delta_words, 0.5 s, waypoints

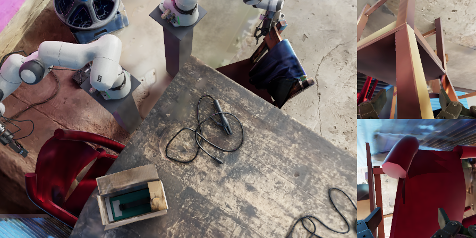R -804 2091 303, 68 42 -60, -31 91 28, 88. L 533 2305 1026, -14 66 -74, 98 1 -18, 83. Camera 2015, 0 97 23, 100 0 0

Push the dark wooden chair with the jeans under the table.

R tipaway 0 L left 14 down 18 near 45 tipaway 0 close 13
